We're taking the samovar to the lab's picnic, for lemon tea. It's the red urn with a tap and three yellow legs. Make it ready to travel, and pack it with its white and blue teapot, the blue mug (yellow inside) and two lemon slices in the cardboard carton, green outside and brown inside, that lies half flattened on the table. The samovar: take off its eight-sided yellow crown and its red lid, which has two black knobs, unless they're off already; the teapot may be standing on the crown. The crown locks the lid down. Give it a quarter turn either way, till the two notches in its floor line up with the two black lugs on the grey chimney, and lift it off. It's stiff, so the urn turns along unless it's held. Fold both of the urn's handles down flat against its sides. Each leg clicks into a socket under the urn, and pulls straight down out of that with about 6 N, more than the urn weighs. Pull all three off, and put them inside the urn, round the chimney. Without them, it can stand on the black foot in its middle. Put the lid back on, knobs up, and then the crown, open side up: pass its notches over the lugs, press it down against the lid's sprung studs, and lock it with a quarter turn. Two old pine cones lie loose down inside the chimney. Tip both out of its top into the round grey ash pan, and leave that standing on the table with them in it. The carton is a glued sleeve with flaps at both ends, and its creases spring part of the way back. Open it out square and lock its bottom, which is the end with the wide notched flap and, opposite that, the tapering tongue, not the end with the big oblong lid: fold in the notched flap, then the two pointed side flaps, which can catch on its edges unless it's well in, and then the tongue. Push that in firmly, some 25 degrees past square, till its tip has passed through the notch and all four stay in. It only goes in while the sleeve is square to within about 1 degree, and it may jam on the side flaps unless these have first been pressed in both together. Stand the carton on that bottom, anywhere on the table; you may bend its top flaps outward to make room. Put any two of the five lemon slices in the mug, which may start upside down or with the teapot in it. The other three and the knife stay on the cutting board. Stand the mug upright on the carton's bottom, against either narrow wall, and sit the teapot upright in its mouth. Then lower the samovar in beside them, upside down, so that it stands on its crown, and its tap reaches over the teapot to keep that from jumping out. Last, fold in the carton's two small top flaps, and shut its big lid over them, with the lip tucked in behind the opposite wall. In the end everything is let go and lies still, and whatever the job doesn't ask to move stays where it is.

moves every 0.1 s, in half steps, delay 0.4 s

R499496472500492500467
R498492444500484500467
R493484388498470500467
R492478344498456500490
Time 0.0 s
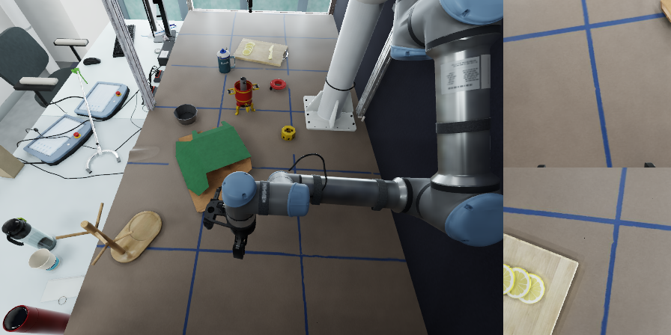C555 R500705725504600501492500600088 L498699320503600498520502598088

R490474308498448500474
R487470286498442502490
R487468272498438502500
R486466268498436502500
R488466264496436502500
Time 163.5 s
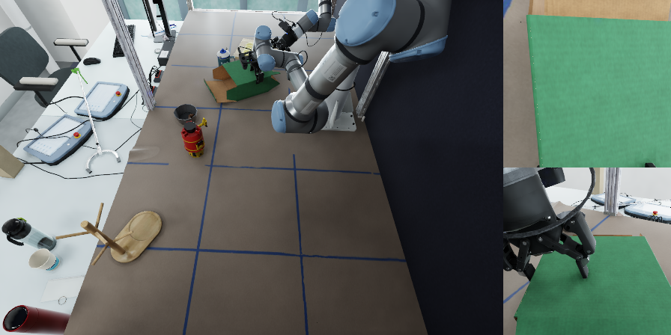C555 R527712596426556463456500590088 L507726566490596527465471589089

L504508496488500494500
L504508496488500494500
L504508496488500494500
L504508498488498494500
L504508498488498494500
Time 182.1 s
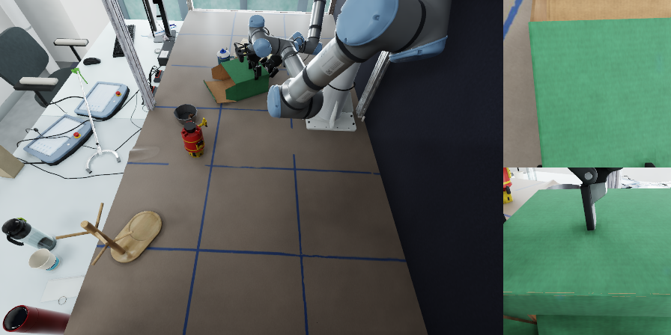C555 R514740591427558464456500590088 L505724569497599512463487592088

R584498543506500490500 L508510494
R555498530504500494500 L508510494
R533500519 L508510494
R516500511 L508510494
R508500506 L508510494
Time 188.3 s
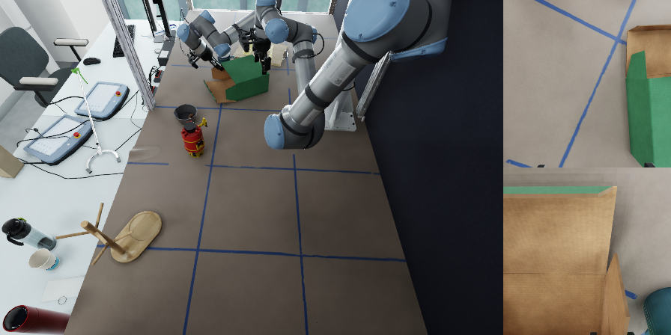C555 R458729594551582526455500590030 L513682520498599511463489592088

R500500500500500500477
R500500500500500500492
hold
hold
hold
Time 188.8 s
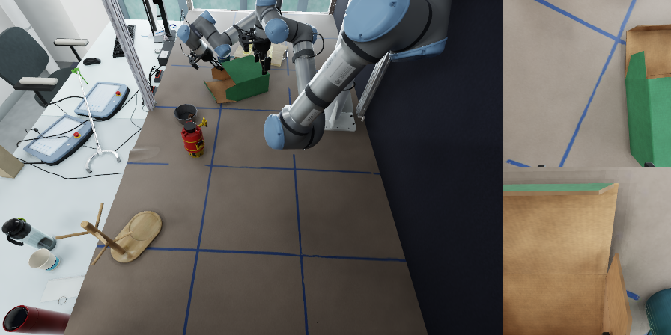C555 R459729594551582526455500590006 L513682520498599511463489592088

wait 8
R502482502498500504496 L498500492506508508460
R504464502496500506496 L495500484513518515460
R509426484487498523496 L491498466523536533460
R511390466478496539496 L486498453530550547490
R513358431467492561496 L484498441534560559460
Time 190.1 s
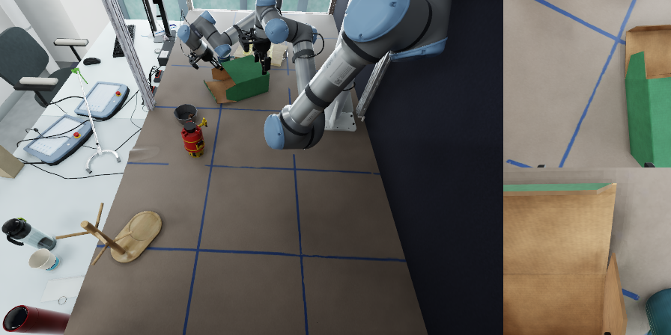C555 R459729594551582526455500590004 L513682520498599511463488592088

R518334403455488578496 L481496433535566567460
R521330381448486590496 L481494429533566575460
R525332369442484598496 L481490427531566579460
R530352363436482601496 L481490427526562585461
R534372358434480601496 L481488427524560589476
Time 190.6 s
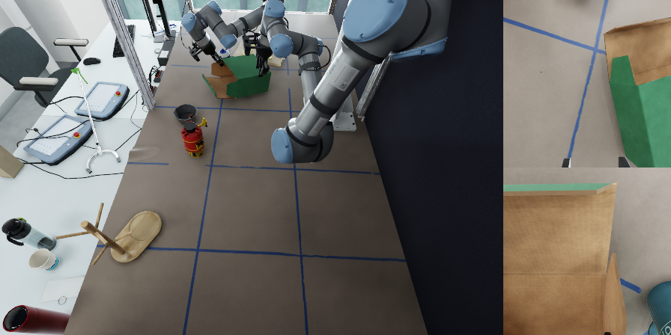C555 R460719589538590520454500589004 L511682515484596525485473595047

R532400359430480599496 L481488425520556593489
R528424359428478599496 L481488423516552595493
R518460357426478597496 L481490421512546598500
R510488355424478595496 L481492419510540600500
R505514376433480581496 L483494425508532594500
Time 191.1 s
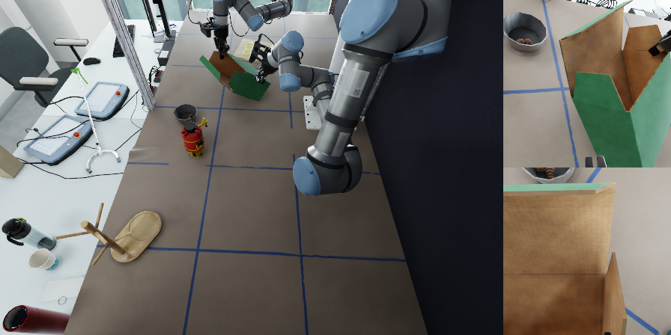C555 R462697571489599493445500583004 L508682505460578548531462587005

R504532400443484566496 L485496431506526586500
R503542436460490544496 L490496442503518568500
R502544462475494527496 L492498454502512552500
R503536482487496515496 L495500468499508534500
R502524492494498506496 L497502480499504520500
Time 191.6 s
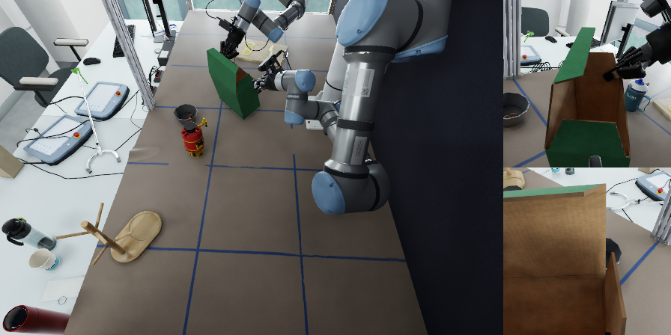C555 R464693549448573456435499576004 L505680495442548565566481573000

R500514498 L498502488498502510500
R500508500 L498502494
R498504500 L498502496
hold
hold
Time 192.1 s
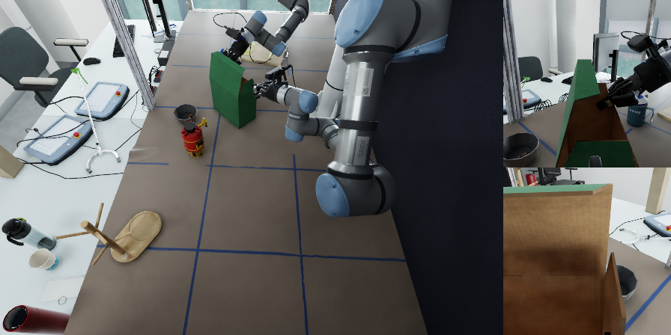C555 R465698543440558445432500574004 L504680489436532570573498568000

hold
hold
hold
hold
L485500517
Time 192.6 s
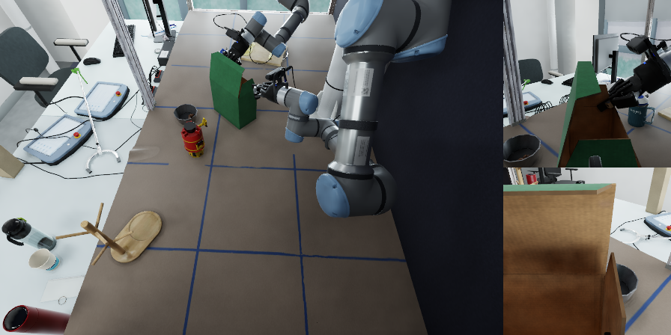C555 R464699543440558445432500573004 L504680488436531570574500568000

L469500533
L445500562500498500500
L423498585500496498500
L413494572
L408490554
L413486516
L419486485
L424490461
L428496447
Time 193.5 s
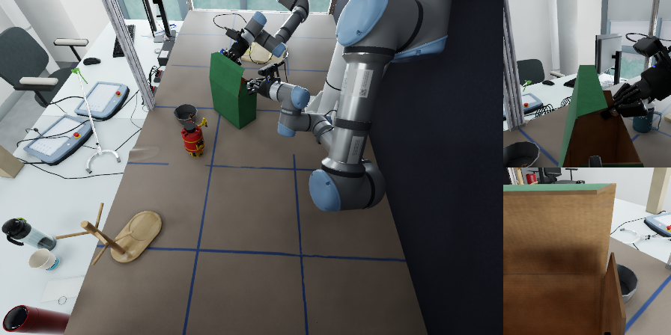C555 R464699542440558445432500574004 L495680496435531569573500569000

L434504443
L438510443
L446518448
L452522454
R502500500500500500526 L465518467
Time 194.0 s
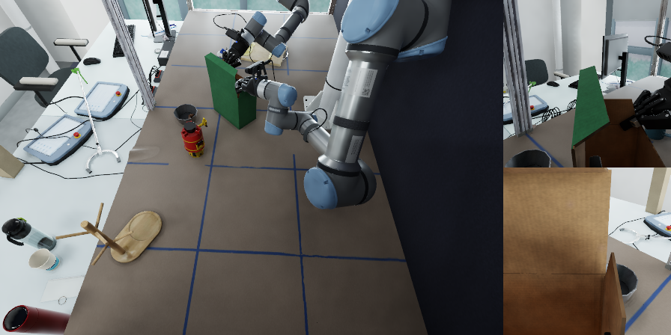C555 R464699543440558445432500574004 L483678494434532569572500569000

R502500500500500500526 L477512479
R502500500500500500526 L488508489
R500500500500500500526 L494504494
R500502500500500500522
R500502500500500500506
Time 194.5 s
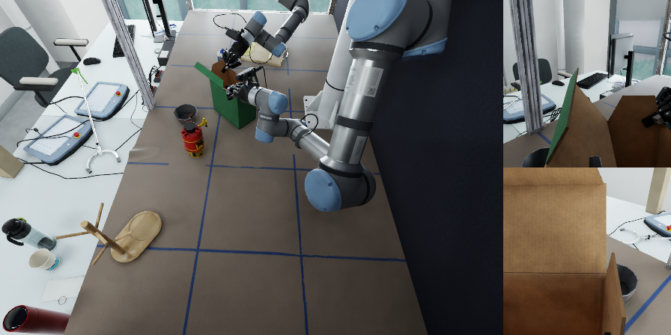C555 R464699543440558445432500574004 L475681486434532568572500569000

hold
hold
hold
hold
hold
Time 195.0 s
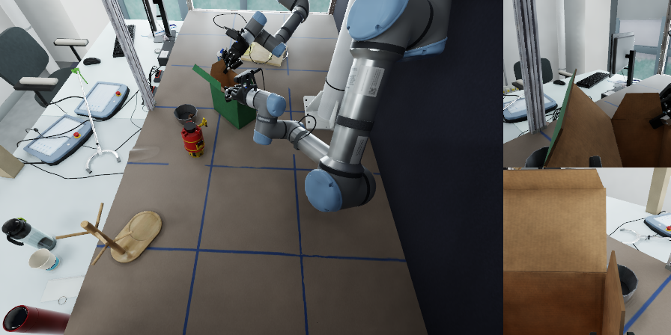C555 R464699543440558445432500573030 L474682485434532569572499569000

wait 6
R515486513 L515492485
R529472525 L531484469
R548452554502502498510 L562470451500500492530
R563438579504502494510 L588458440499502484530
R551444630513506475510 L603452472496506454530
R535456673524510457510 L612448509495510428530
R517468707534516441506 L616448543490510406518
R505478730541518430500 L615446565486508393500
R500484740545522426500 L617446575481504387500
R498484746547524424500 L617444581475500385500
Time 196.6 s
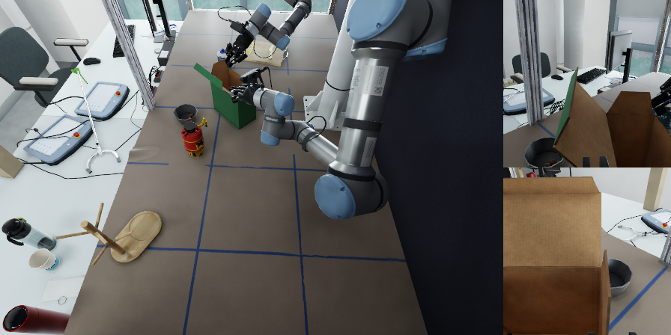C555 R471693552441561447433500574037 L483677480438537569573494568020

R496484748549526426500 L618442583469496385500
R496484750549528426500 L618440583463494385500
R490496737549528430500 L609444578462492395500
R483512727549528434500 L599446570462490407500
R473544663538522450500 L578454555469492427500
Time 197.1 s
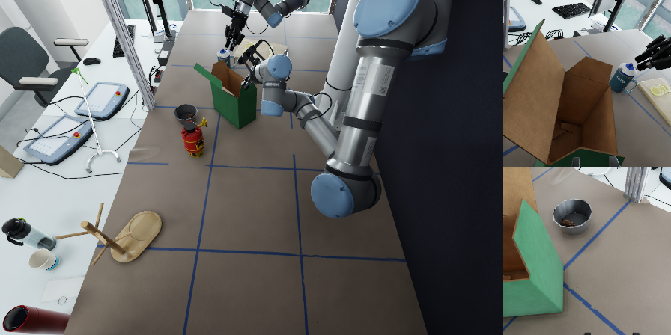C555 R471691585463587468441505581040 L500670490469568567563462568030

R466570603527516467500 L558464544476492445500
R468570553515510479500 L537476526483494465500
R471566521508504490500 L521486517489496480500
R480546507504502496500 L510492508496498490500
R488530500 L504496504
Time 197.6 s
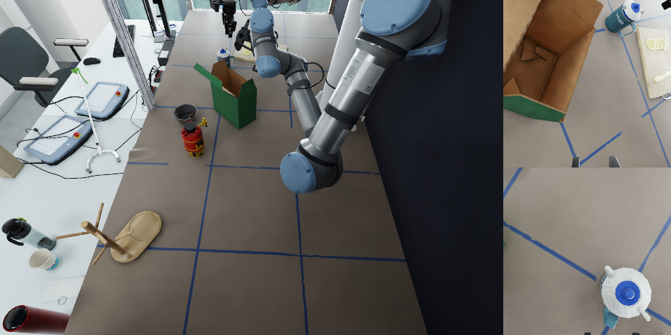C555 R469692619493600495454501589040 L515663501508585551538450578030

R492516498
R496506498
R498502498
hold
hold
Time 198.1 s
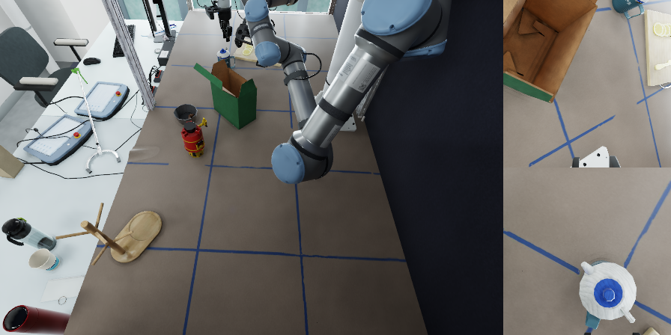C555 R465701624500600500457500590040 L519661504517587547530450581030

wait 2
R492512496500502500500
R482526493500506498500
R467550487500510498500
R457572482500512498500
R463574483500510500500
R473570487500508500500
R484560493
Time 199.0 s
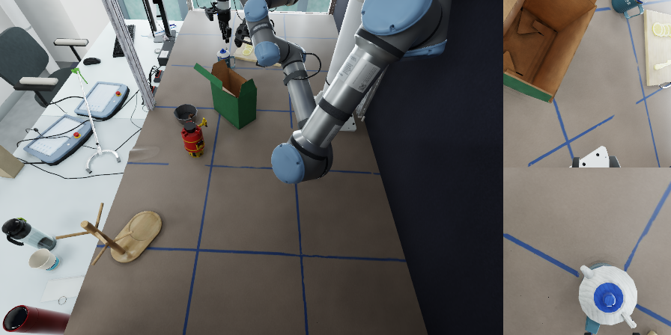C555 R464703623500600500457500590040 L519661504517587547530450581030

R492552496
R496536498
R498524500
R500514502
R500508502
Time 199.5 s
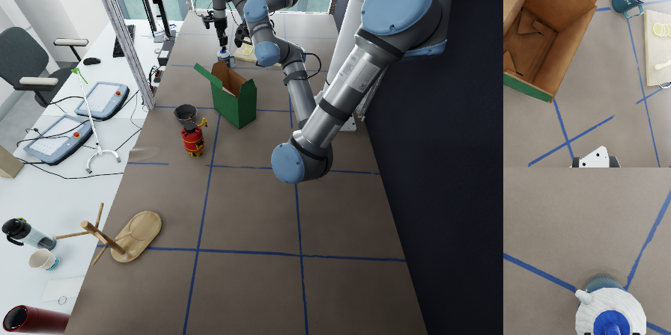C555 R459713621500600500462500592040 L519661504517587547530450581030

R500504502
hold
hold
hold
hold
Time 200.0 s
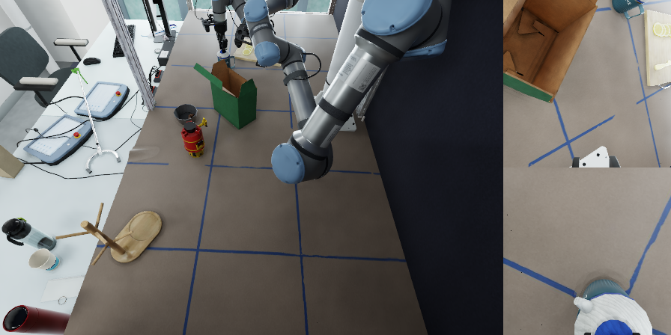C555 R459716621500600500462500593040 L519661504517587547530450581030

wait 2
R500500500500500500460
R500500500500500500460
R500500500500500500460
hold
R500500500500500500467
R500500500500500500482
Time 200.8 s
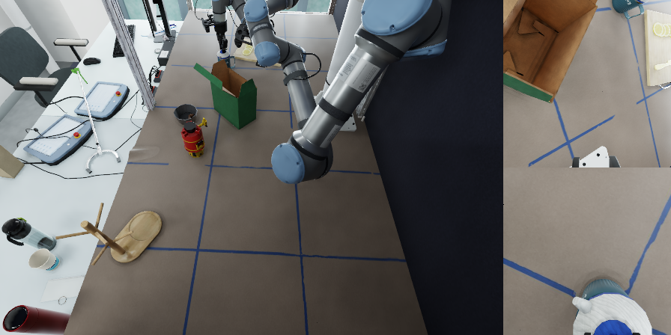C555 R459717621500600500462500593040 L519661504517587547530450581030

R500498500500500500485
R500498500500500500485
R500500500500500500485
hold
hold
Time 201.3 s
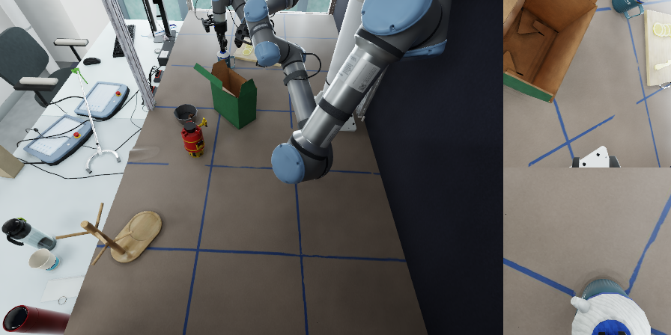C555 R459717621500600500462500593015 L519661504517587547530450581030

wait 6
R500478500
R500456500
R466438511498494500490
R431426521496490502490
R381440535494482502490
R342458549492476504490
R326500555492472504490
R322534555492472504490
R362582544494478504490
R401620532496484502490
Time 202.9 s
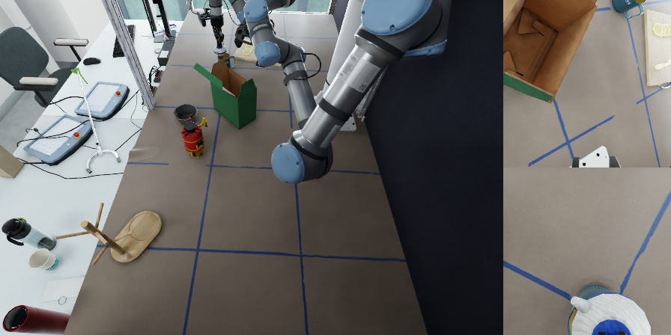C555 R452709623500600499458501591015 L519661504517587547530450581030

R441636518498490502490
R470642509
R488624502
R494600500
R498578498
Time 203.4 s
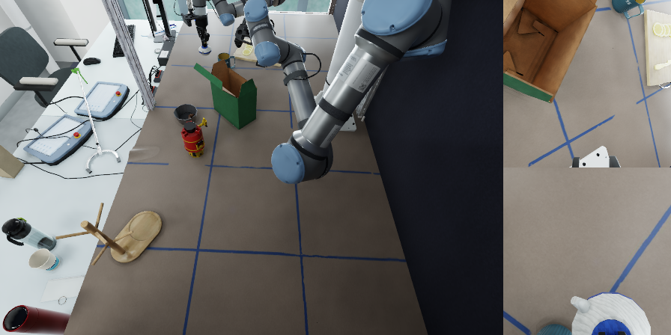C555 R429716631498600495448503585015 L519661504517587547530450581030

R500562498
R500542496
R500528496
R500516496
R500508496
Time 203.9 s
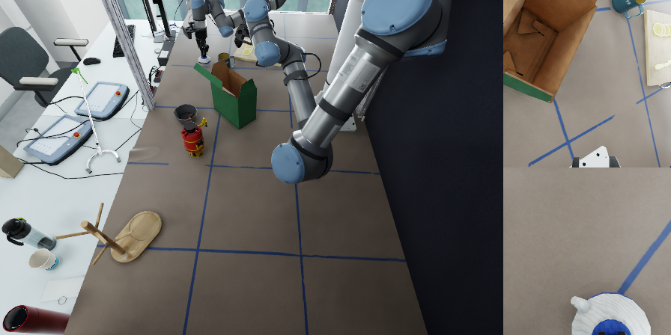C555 R427733632498600495446503584015 L519661504517587547530450581030

R500504496500500500525
R500502498500500500525
R500500498500500500525
R500500498500500500525
R500500498500500500524
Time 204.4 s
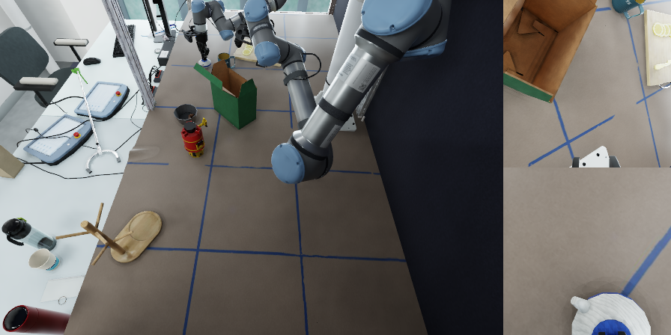C555 R427738632498600495446503584015 L519661504517587547530450581030

R500500500500500500508
hold
hold
hold
hold
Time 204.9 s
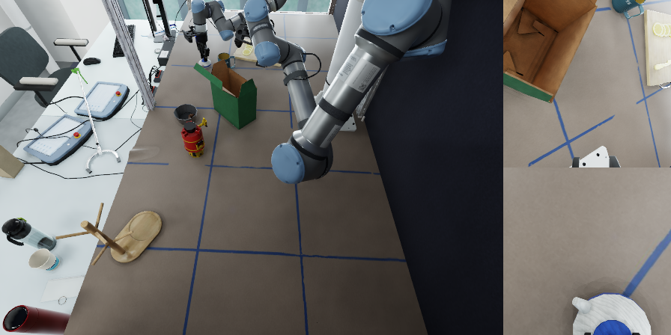C555 R427738631498600495446503584040 L519661504517587547530450581030

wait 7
R500478502
R502456502
R502418504
R502388506
R518358495500506498495
R533334485502512498495
R581354463502526496495
R626380445504540496490
R663412431504552496500
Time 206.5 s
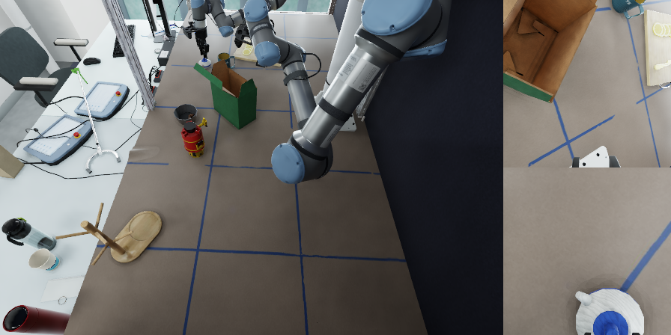C555 R427730631498600495446503584040 L519661504517587547530450581030

R691438420506558496500
R697470416506562496500
R697492414506562496504
R643532434506548496505
R590564452504534498505
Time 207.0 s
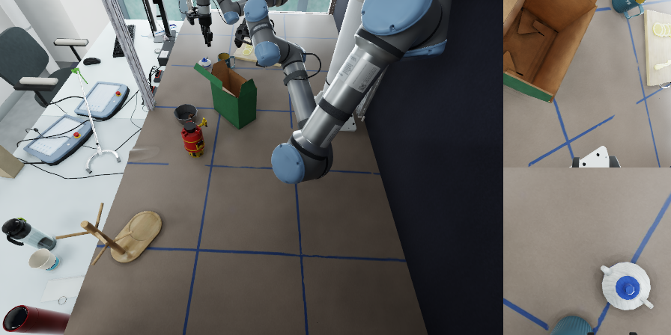C555 R440710626499600496459503591034 L519661504517587547530450581030

R545570470502520498505
R515568483502510500500
R504550490
R500532496
R500518498
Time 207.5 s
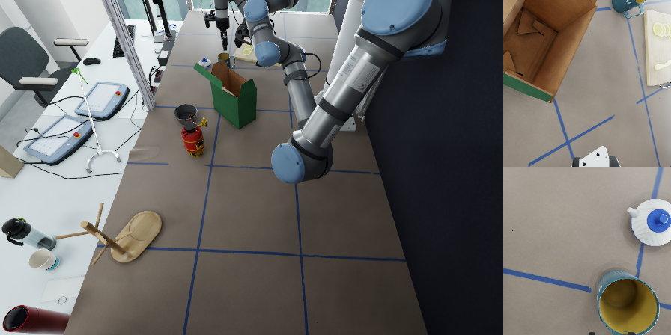C555 R464710615500600499485501599034 L519661504517587547530450581030

R500510498
R500506498
R500504498
hold
hold
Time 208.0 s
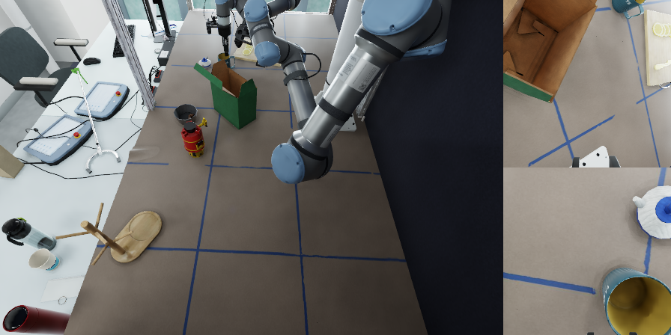C555 R465717613500600500488500599035 L519661504517587547530450581030

hold
hold
hold
hold
hold
